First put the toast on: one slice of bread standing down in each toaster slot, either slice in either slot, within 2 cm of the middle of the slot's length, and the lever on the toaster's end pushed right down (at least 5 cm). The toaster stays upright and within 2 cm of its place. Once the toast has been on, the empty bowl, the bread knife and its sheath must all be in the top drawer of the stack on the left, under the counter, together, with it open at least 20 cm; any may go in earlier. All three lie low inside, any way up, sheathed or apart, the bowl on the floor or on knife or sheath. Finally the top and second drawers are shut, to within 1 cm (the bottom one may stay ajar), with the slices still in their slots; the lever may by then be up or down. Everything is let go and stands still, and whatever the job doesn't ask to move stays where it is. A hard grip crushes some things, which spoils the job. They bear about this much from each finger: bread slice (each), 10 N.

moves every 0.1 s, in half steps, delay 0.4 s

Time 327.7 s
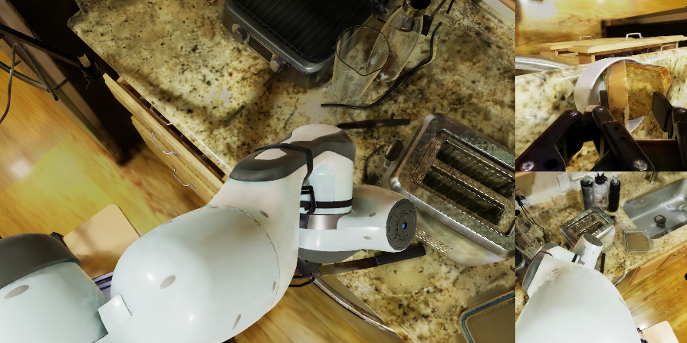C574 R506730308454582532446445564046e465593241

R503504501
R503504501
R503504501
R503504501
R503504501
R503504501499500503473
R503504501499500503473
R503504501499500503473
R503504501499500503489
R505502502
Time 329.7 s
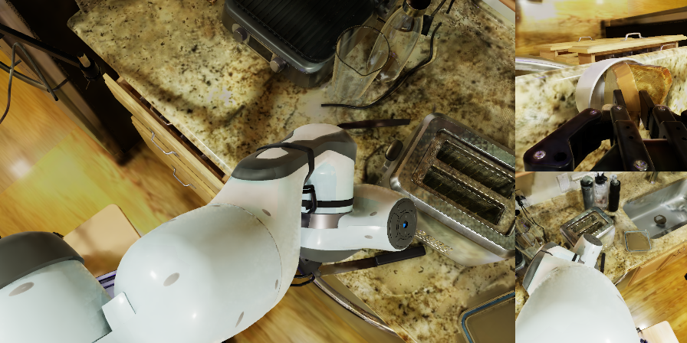C574 R507731308453582532447444564019e465593241

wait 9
R499474498499500498500
R499450498499500496500
R494410502494500489500
R489376506489500483500
R487394505492500484500
R483426506498500488500
R483466500500500494500
R485496495
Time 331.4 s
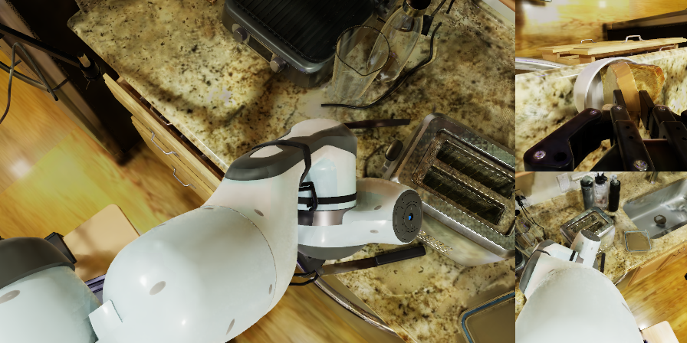C574 R507726308453583529446447565019e463592239

R485508495
R488508496
R491504499
R497500503
R500498504
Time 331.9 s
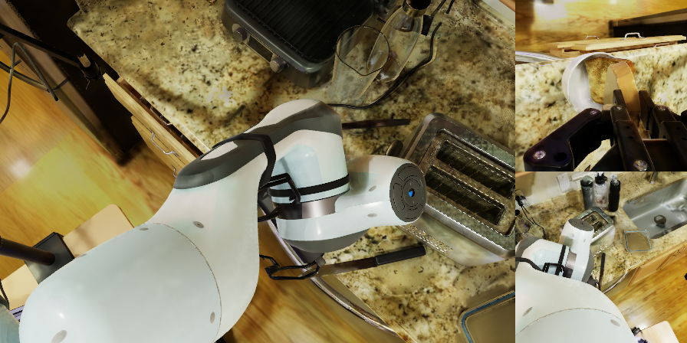C574 R507714309458586527443451567019e453590233

R501496504
R501496502
R500496500
R499496498
hold
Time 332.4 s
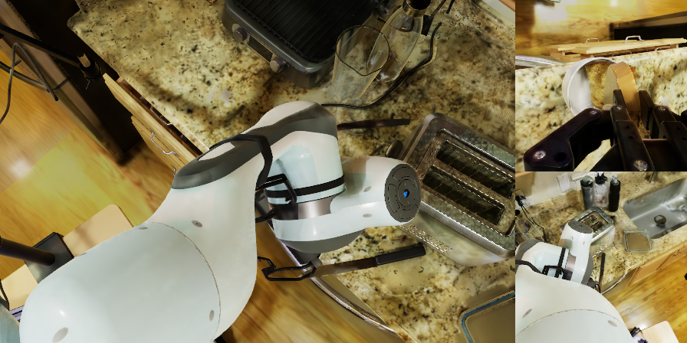C574 R505715309457587526443452567019e453590233

hold
hold
hold
hold
hold
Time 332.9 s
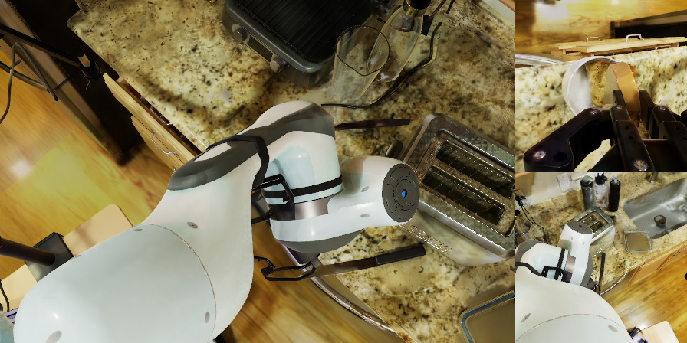C574 R505714309458587527443452567019e452590233

R523454510499506492500
R544406520495512482500
R566364528491520471500
R577340535488524462500
R586340534486528458500
R594352528486530458500
R615374522487538460500
